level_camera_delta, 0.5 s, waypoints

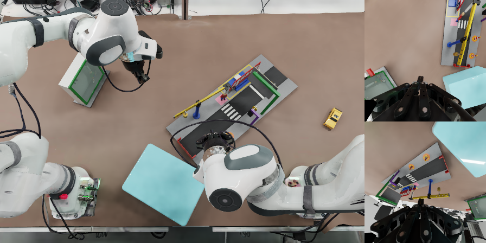R 103 762 231, 4 74 67, -98 16 -12, 0. L -176 765 453, 1 100 0, 66 0 -75, 0. Camera 1045, -1 94 34, 100 1 0

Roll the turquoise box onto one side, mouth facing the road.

R498498498499498502499 L498499493499501498501
